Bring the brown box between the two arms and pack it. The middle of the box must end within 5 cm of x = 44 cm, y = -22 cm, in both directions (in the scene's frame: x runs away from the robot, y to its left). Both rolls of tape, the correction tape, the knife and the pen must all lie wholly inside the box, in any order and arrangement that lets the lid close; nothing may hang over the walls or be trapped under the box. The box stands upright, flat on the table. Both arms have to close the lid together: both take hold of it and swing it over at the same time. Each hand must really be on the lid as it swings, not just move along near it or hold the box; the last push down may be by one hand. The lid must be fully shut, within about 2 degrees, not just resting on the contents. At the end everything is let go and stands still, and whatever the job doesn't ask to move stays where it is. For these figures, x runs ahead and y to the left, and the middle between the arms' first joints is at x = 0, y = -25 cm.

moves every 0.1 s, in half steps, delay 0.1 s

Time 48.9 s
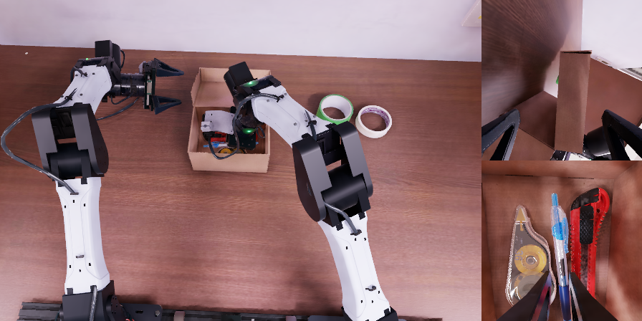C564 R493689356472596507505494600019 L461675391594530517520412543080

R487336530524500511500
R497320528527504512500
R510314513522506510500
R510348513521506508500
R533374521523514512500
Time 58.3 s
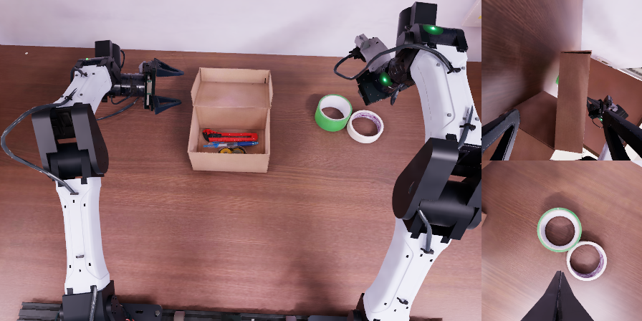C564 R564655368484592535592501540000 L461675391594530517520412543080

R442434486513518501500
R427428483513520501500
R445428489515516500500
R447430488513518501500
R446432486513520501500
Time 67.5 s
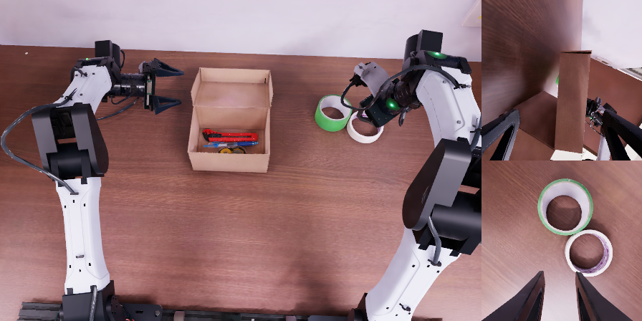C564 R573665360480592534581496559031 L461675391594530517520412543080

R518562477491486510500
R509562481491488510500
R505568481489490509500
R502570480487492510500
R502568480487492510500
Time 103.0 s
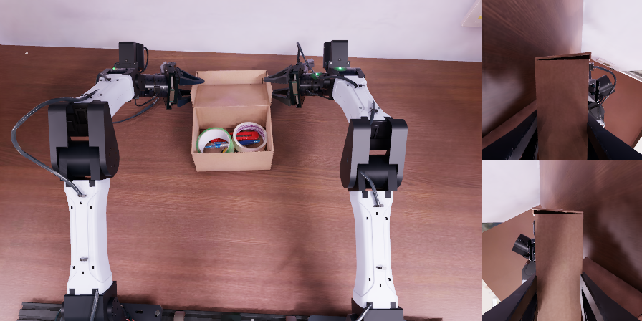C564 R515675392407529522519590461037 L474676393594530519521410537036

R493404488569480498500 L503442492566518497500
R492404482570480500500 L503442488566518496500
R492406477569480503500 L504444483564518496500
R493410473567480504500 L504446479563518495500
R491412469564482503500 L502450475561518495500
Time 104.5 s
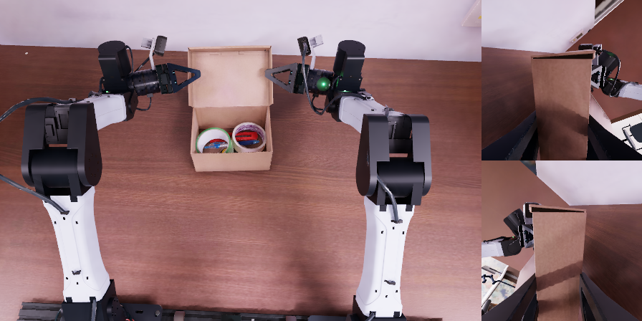C564 R514656385405508530525574563036 L474656386596507527524426437036

R489448439557484491500 L500492450556514508500
R488452438559486490500 L501494447559512509500
R488454438562486488500 L501498447559512511500
R488460438561486489500 L499502448559512511500
R488464438562486488500 L500508450560512513500
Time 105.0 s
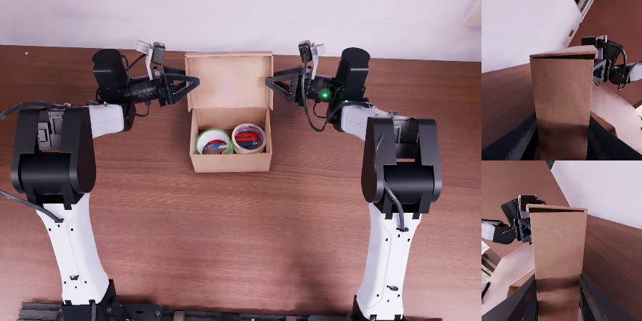C564 R514652378405505529528545585036 L474652378596504527526455414036

R488468438562486488500 L500510450560512513500
R488472438562486486500 L500516450560512513500
R486476438561488485500 L499518452561510515500
R486480438563488484500 L499522452559510516500
R487484440563488484500 L498526455562508517500
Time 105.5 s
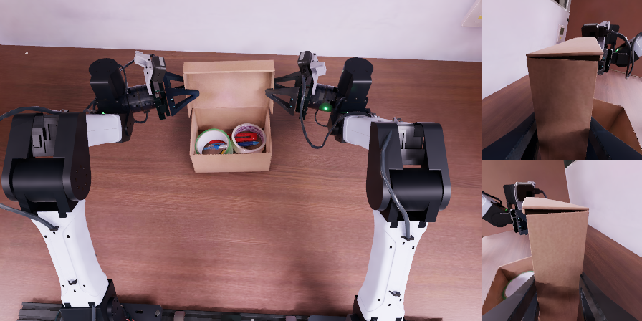C564 R514652370404504529529511595036 L474652371597503525525489404036

R486498443561488485500 L499528457562508517500
R487512445558488483500 L497532458562508517500
R486522447556488482500 L496534460559506516500
R486528447554488483500 L497536462557506515500
R485524456538490488500 L496532471542504512500
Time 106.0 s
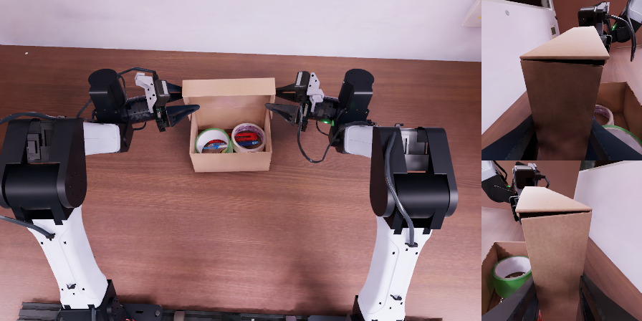C564 R513654364404504528526476593036 L474654364597504524522526406036

R486526458535490489500 L495530474538504512500
R487528460530490489500 L494530476535504511500
R487530460528492490500 L494528476533504510500
R486526462521492493500 L494524481525504507500
R487526464518492492500 L494524481525504507500
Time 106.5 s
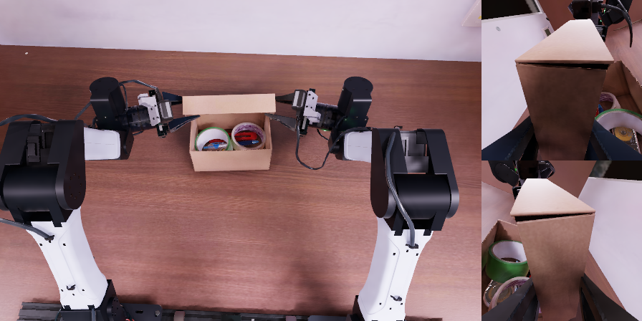C564 R513657361404505527522454586036 L474657361597505523518547414036

R487526464520492491500 L494524481525502507500
R487524464526492491500 L493526479527502508500
R486522467519492494500 L495522483522502506500
R487518471517494493500 L493518483519502505500
R487514475517494495500 L494518485518502505500
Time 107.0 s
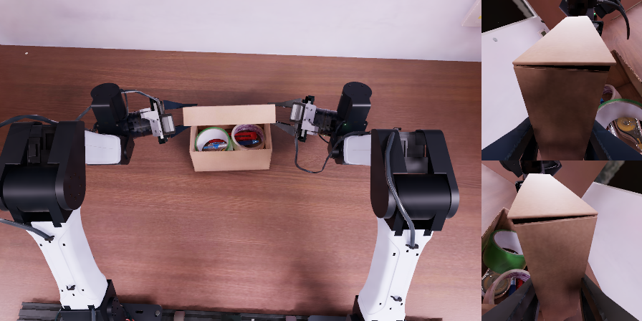C564 R513659360404505527519441579036 L474659359597505523515560422036

R488512477511494495500 L493516488512502503500
R487510480507494497500 L493512490508502503500
R487508480504494498500 L494510492
R489506479 L493508494
R489506481 L493508494
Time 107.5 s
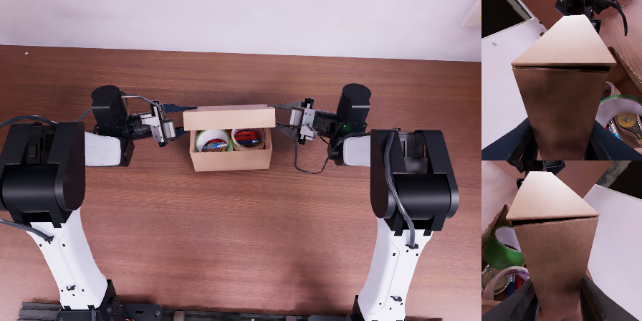C564 R513660359404506527517437576036 L474660358597506523514564424036

R489506481 L493508494
R489506481 L493508494
R490504482 L494506496
R490502487 L495506498
R493502490 L497504499
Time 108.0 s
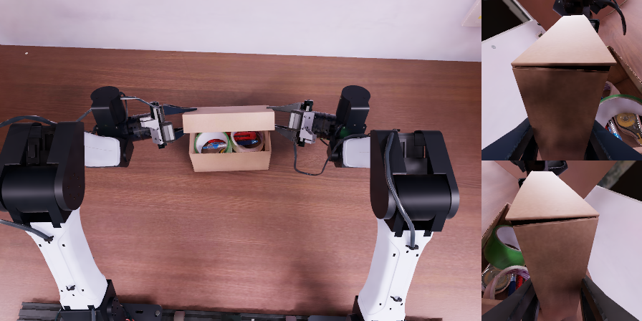C564 R512660358404506527516435574037 L474660358597506522513566426036

R494502492 L498504501
R494502492 L500504500
R496502491 L500504500
R497502493 L501504502
R497502493 L501504502
R497500493 L501504502
R498500494 L501504502
R498500494 L501504502
R498500494
R498500494
R498500494
R498500494
R498500494
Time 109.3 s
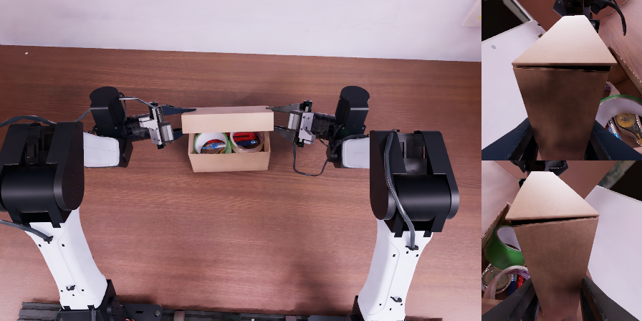C564 R512660358404506526516436575037 L473660357597506522513566426036

R498500494
R498500494
R498502494498498501518 L500502500500500500518
R498502494500498500518 L500504500500500500518
R518496507503504497510 L486498504505500502510
R549492527508516492500 L471494504509500507500
R579488531512520486500 L442490508514496512500
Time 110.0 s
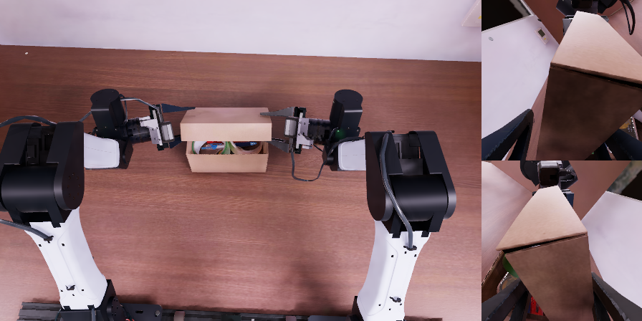C564 R509662352402506517510442581054 L472663357597508523514556419053

R603490532516524482500 L420486511524494516500
R610474548530526478500 L426450525546496520500
R597454563543524475500 L441414541564500522500
R580428574555518472500 L459380551576504524500
R564430566554516474500 L474386542572506521500
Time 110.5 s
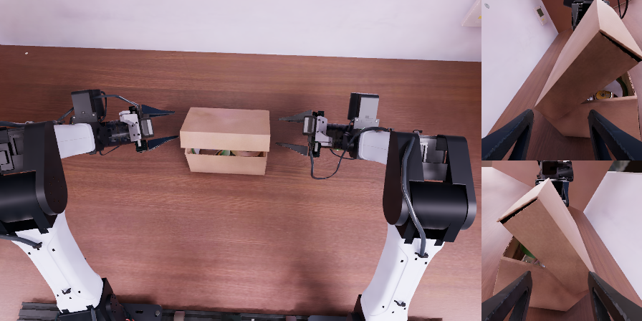C564 R520663352403513520512454588054 L459663358595518526514549414053

R553428577546516471500 L488392547559506520500
R543428588532516469500 L500398555541504519500
R536426602528516464500 L508400569535504520500
R533440608523516464500 L514412572526504519500
R506462578521516467500 L542432543523506514500
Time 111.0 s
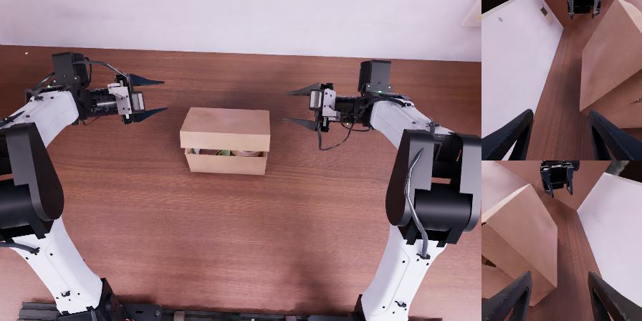C564 R523649362404519522509446584054 L457647369592525529509560420053

R476480550520514472500 L565448513524506511500
R470484531516514478500 L567456495520506506500
R469494514510516483500 L569470472514504503500
R471498504511518484500 L565476463515502500500
R488510488509520485500 L545500448511502500500
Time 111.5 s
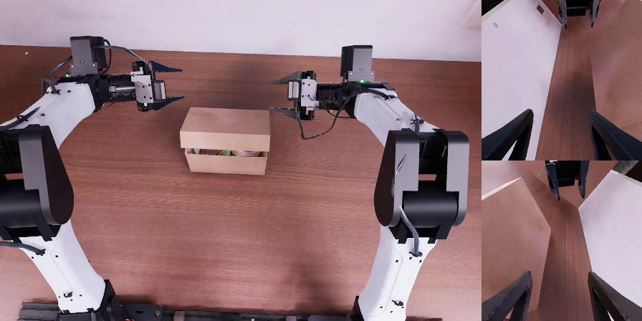C564 R513650364405524521503441580054 L468646370591528529504566425053

R506524478507520486500 L524516440508504499500
R525514493508520488500 L510506457510504498500
R529518503510520487500 L505510465513504499500
R528520503514518487500 L504516468515504500500
R527512508516518487500 L503510472515506500500
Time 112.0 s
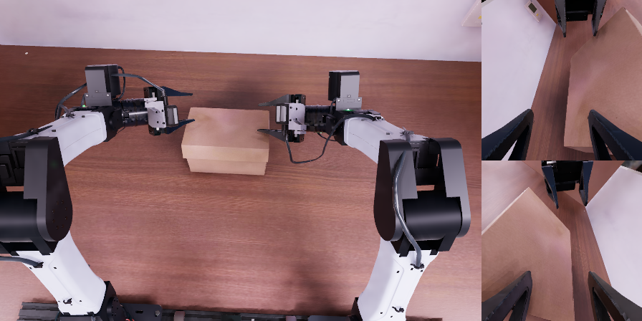C564 R508659354406525521504443582054 L471656360591529529505562422053

R526520515514516487500 L505518481513506499500
R527524521514516487500 L505526487513506501500
R526518524517516488500 L505532487511506500500
R525512526517516488500 L506534489509506500500
R526508530512516488500 L507516495511508500500
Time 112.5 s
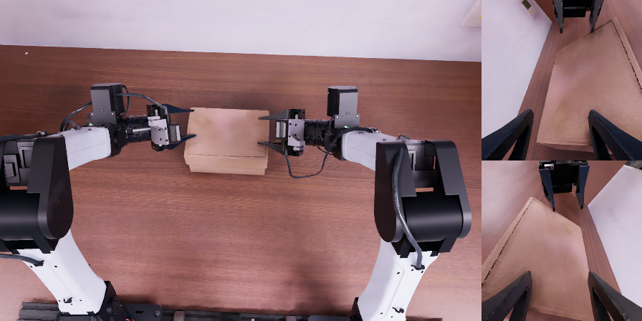C564 R508664351406525522504441581054 L471664356591529529505562422053

R526508530510516487500 L506508498509506500500
R526508530510516487500 L506508498509506500500
R527508532510516487500 L506508498509506500500
R526508530510516487500 L506508498509506500500
R526508530508516488500 L504508498507506501500
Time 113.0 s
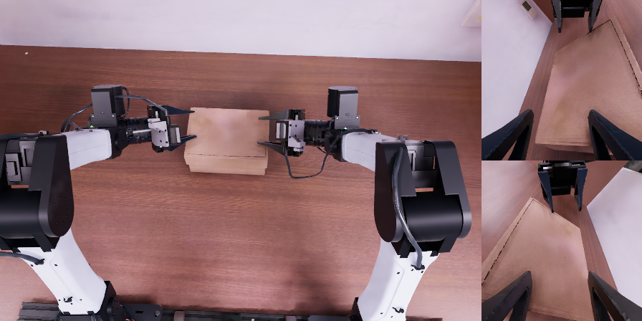C564 R508664351406524523504440580054 L472664356592528529505563422053

R523508529508516488500 L503510497507504501500
R520508526508514488500 L502508499505502502500
R520482520509514490500 L499486498506500504500
R520454515511514491500 L495460498509496505500
R522438501504514494500 L487442495504492505500
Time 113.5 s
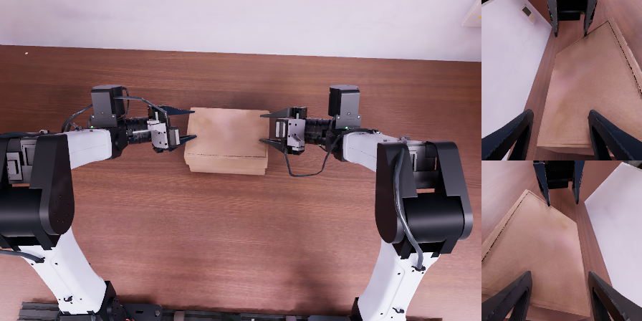C564 R510664353408527528505438578054 L472664355592527528504565424053

R520424487497512499500 L481426491500488504500
R523402482494514502500 L475388493503484503500
R524388481491516504500 L467354499507480501500
R521408482489514505500 L468370501504482500500
R512430488490510507500 L475398507504486498500
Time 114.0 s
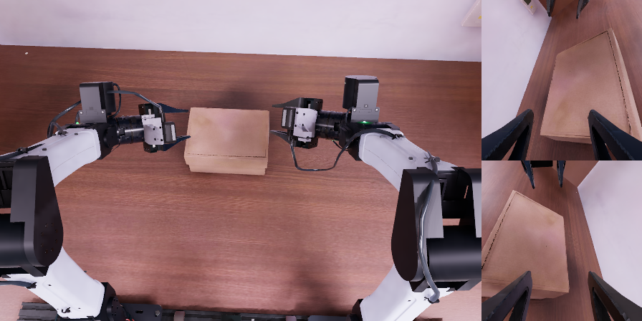C564 R516650351415535539512441580054 L468654351588535533508558419053

R508450492490508507500 L481422506504488498500
R507456495490506507500 L483432505503490497500
R505458496492504508500 L485434505503492497500
R503460497494502507500 L486438504503492497500
R499460498497500508500 L490436507507494497500
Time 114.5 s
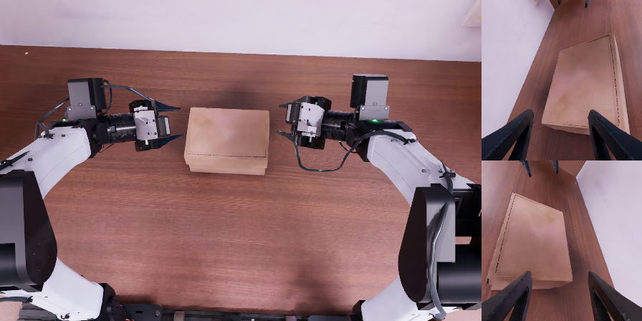C564 R519651349418541540516450585054 L465654350585539534512550414053

R496454502504498509500 L493432509512496497500
R495450504507498510500 L493430509514498496500
R494450502507496510500 L494428511515498495500
R493450503506496508500 L495426513517498495500
R493450503506496508500 L497426512518498497500
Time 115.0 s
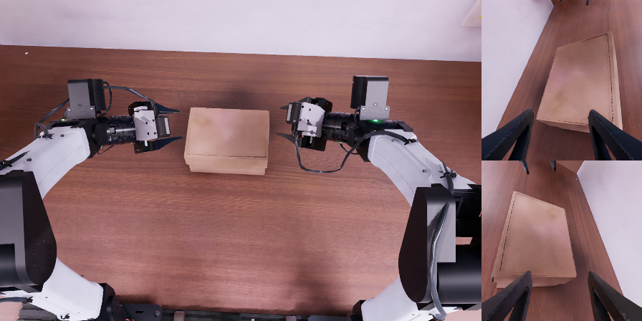C564 R519651349418541541518451585054 L464654350585540535513548413053

R494456501506496508500 L498436510515500495500
R494470496503496507500 L500460504509500496500
R494486496501496506500 L500486500
R497496499
hold
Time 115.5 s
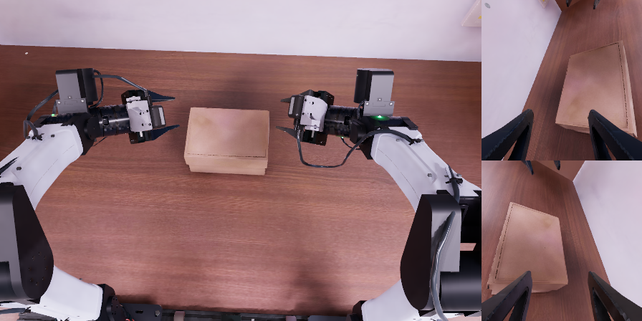C564 R518645349416537540518450584054 L464646351585537538514554417053

hold
hold
R499504503
hold
R501504502
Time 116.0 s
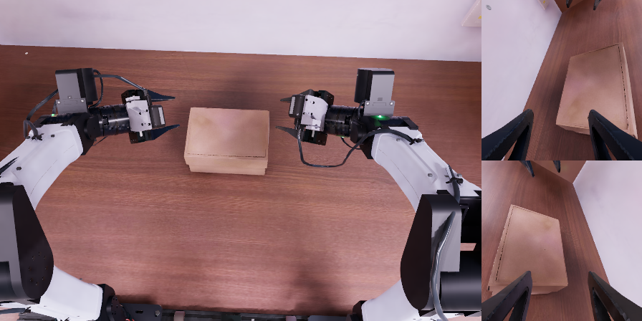C564 R518645349416537540518449584054 L464646351585536538514554417053

R501504502
R500504500
R500504500
R500504500
R500504500
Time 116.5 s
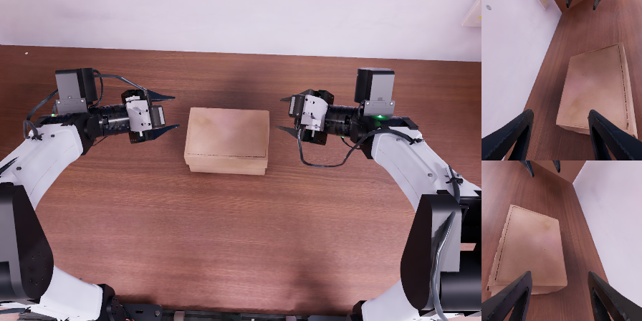C564 R518645349416537540518449584054 L464645351585536538514554417053

hold
hold
hold
hold
hold
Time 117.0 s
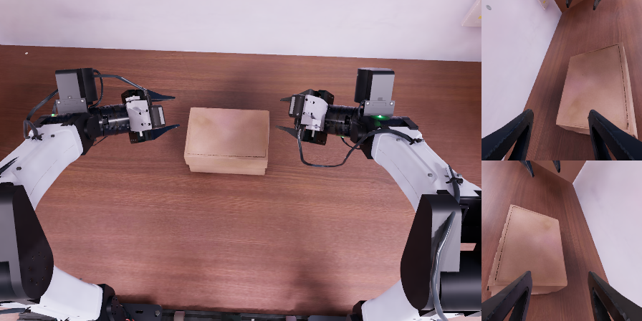C564 R518645349416537540518449584054 L464645351585536538514554417053

hold
hold
hold
hold
hold
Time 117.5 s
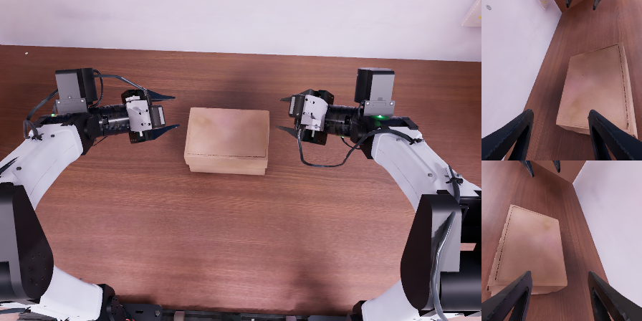C564 R518645349416537540518449584054 L464645351585536538514554417054

done
